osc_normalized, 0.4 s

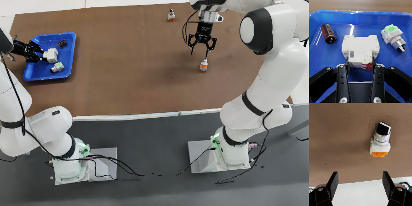R 415 -292 92, -55 17 -82, -30 -95 0, 73. L 531 569 31, 5 -74 -68, -100 -7 0, 46. Camera -272 -23 967, 43 -1 -90, -7 -100 -2

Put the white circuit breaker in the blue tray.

[0.000, 0.000, -0.002, 0.000, 0.000, 0.000, -0.65, -0.003, -0.001, 0.003, 0.000, 0.000, 0.000, 0.87]
